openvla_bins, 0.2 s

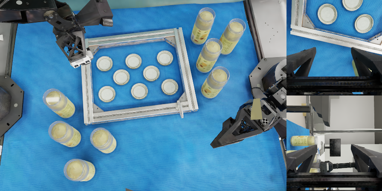R 173 102 544, -80 57 -19, 0 -32 -95, 62. L -172 -125 709, 12 28 95, 37 88 -30, 62. Camera 784, -1 -32 -95

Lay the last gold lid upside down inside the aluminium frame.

128 128 128 128 128 128 255 106 126 101 133 141 122 255
